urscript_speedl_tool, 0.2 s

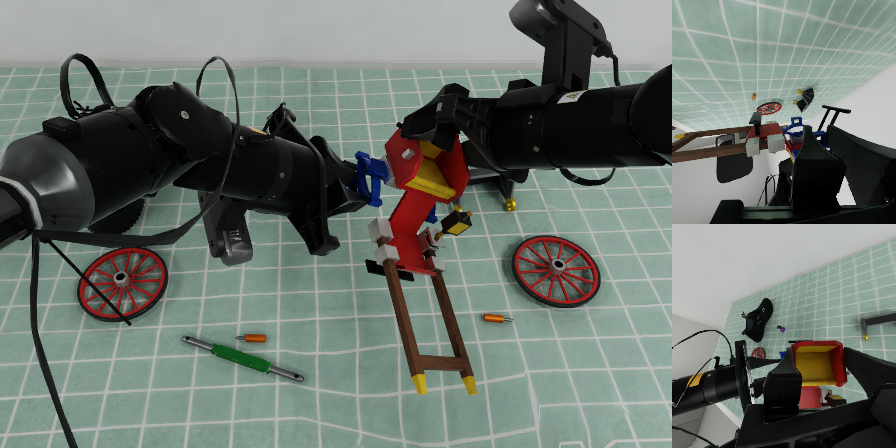R 105 345 389, -57 59 57, 79 58 19, 72. L 15 389 360, 63 66 40, -31 -26 92, 21. Camera 577, 0 77 63, 100 -1 0

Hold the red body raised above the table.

speedl(in_tool([0.000, 0.000, 0.000, 0.00, 0.00, 0.00]), a=5) # right
rq_move(174) # right
speedl(in_tool([-0.004, -0.007, 0.024, 0.05, 0.01, 0.00]), a=5) # left
rq_move(255) # left
